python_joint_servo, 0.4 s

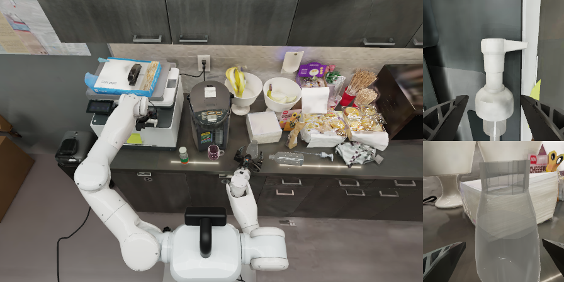R joints -86 -85 75 -98 12 18 -39, 571 -231 42, 92 -36 -18, -37 -93 -1, 85. L joints -31 -46 24 -67 -9 16 -74, 602 330 262, 43 13 -89, -90 10 -42, 57. Camera -174 -25 1209, 57 2 -82, 2 -100 -1
right.servo_j([-1.509, -1.488, 1.309, -1.712, 0.209, 0.307, -0.681])
right.gripper.move(0.085)
left.servo_j([-0.538, -0.807, 0.419, -1.171, -0.159, 0.279, -1.294])
left.gripper.move(0.057)

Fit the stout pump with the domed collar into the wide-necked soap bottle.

right.servo_j([-1.429, -1.481, 1.328, -1.618, 0.222, 0.296, -0.653])
right.gripper.move(0.044)
left.servo_j([-0.520, -0.812, 0.426, -1.162, -0.160, 0.278, -1.269])
left.gripper.move(0.028)
